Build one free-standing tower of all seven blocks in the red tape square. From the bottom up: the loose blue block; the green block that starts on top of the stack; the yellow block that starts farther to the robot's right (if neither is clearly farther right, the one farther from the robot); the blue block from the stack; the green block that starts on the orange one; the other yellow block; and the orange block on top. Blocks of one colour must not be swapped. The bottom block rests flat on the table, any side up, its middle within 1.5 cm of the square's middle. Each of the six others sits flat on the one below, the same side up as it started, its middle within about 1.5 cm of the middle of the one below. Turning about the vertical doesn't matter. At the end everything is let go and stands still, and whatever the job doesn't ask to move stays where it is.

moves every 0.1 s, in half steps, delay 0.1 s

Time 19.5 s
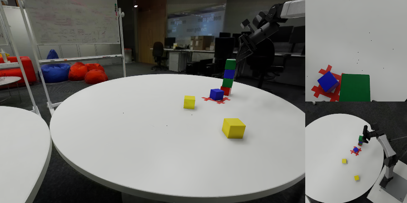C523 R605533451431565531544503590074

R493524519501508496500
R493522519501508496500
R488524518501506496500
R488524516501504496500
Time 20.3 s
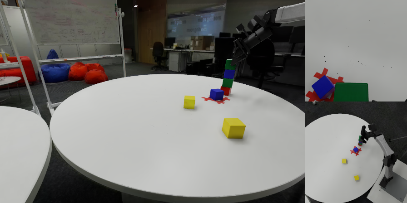C523 R602537454431565533545503589074

R500512508501504496500
R502512508501504496500
R502512506
R502512506
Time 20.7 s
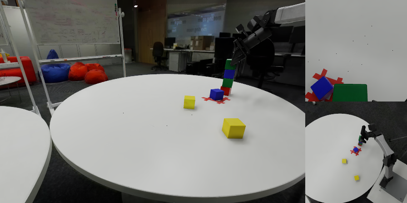C523 R601537454431565533546503589074

R499510504
R501510502
R501506502
hold
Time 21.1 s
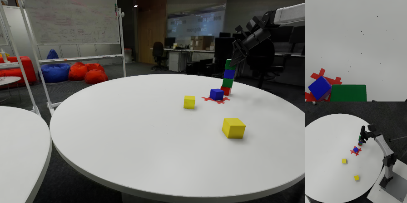C523 R601539455433566534547502588074

hold
hold
hold
R500500500500500500461
R500500500500500500461
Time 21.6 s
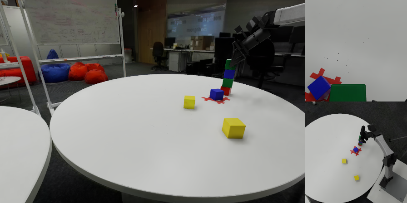C523 R602539455433566535547502588068

R500500500500500500474
R500500500500500500489
R500500500500500500489
R500500500500500500489
R500482500
R499462498
R493450489500506500490
